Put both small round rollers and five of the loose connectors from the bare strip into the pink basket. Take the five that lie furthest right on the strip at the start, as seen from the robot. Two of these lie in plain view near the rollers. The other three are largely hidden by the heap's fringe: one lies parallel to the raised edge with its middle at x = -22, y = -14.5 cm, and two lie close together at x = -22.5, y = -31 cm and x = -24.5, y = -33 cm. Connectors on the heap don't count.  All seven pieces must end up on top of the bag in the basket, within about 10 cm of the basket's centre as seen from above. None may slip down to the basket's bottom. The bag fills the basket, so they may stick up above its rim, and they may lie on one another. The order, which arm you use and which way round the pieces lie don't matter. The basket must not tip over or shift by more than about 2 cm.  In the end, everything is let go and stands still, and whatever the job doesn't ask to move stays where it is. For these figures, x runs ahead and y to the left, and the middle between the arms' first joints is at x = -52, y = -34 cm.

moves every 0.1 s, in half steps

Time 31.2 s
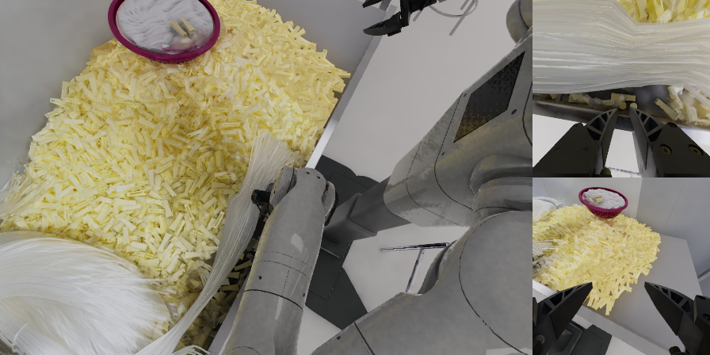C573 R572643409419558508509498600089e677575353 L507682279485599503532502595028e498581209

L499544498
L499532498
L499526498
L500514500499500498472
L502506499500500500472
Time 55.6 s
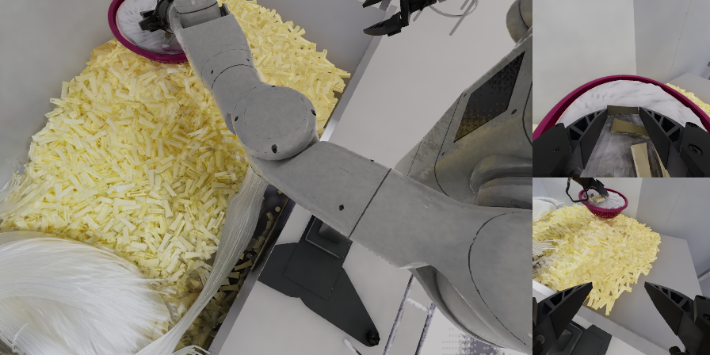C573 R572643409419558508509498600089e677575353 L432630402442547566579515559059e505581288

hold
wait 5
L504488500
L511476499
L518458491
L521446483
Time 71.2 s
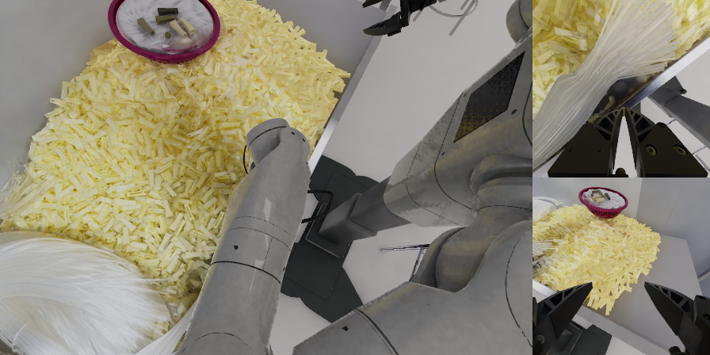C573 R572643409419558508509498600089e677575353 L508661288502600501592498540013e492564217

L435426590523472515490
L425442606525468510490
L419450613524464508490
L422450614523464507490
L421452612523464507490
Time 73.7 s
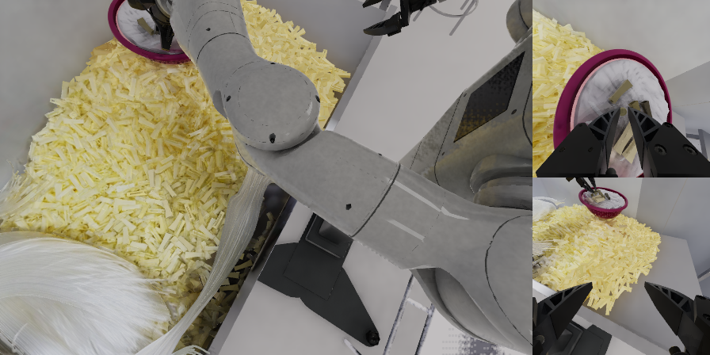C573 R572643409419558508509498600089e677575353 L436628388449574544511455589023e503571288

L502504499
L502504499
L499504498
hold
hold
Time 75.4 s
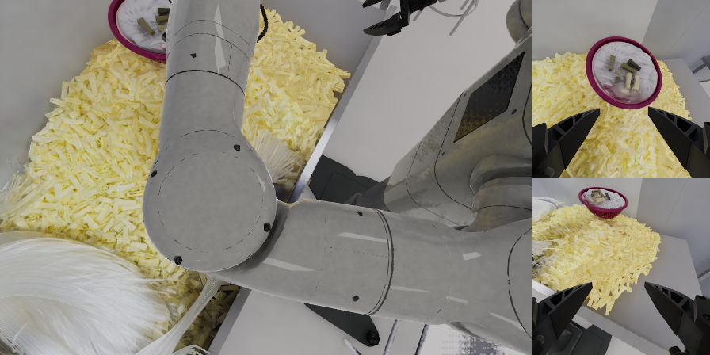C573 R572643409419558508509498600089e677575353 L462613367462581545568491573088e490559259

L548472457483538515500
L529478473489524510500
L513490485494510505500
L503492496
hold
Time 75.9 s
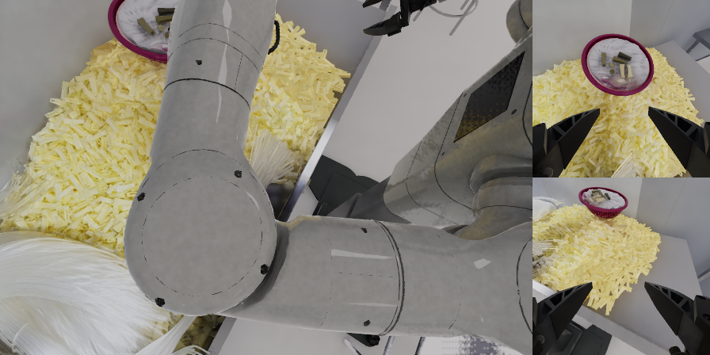C573 R572643409419558508509498600089e677575353 L468610362464582545579500562089e489555254

hold
hold
hold
hold
hold
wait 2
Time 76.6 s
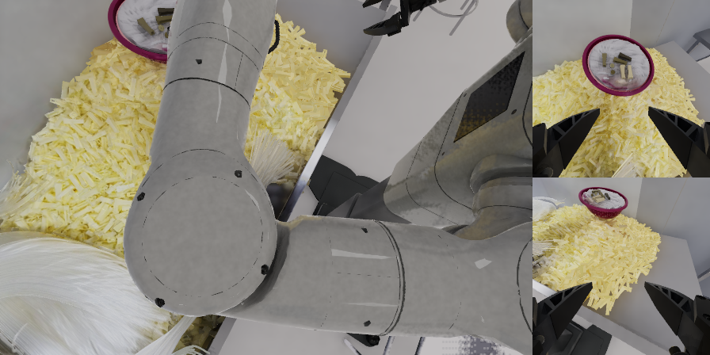C573 R572643409419558508509498600089e677575353 L468609362464582545579501562089e489555254

hold
hold
hold
hold
hold
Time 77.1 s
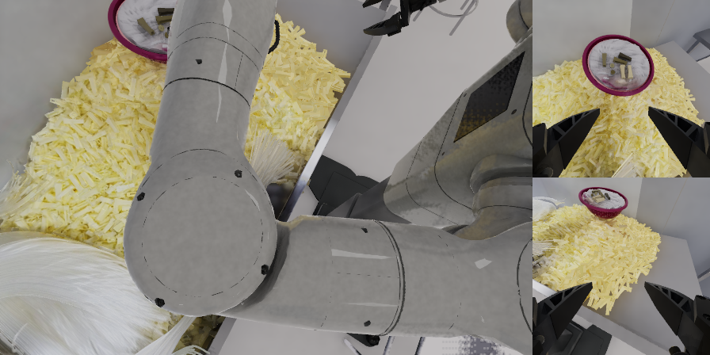C573 R572643409419558508509498600089e677575353 L468609362464582545579501562089e489555254

hold
hold
hold
hold
hold
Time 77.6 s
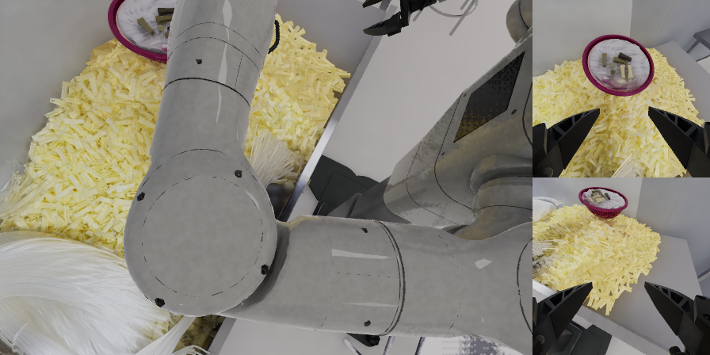C573 R572643409419558508509498600089e677575353 L468609362464582545579501562089e489555254

done
